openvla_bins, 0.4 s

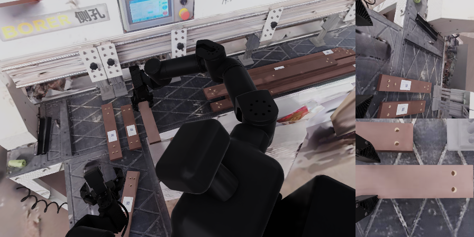R -171 -57 1210, -6 43 90, 95 -25 18, 56. L -291 213 883, -43 -27 86, 85 -44 29, 107. Camera 1032, 0 -55 -84

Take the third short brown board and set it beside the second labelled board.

129 139 148 128 129 128 95 128 128 128 128 128 128 255
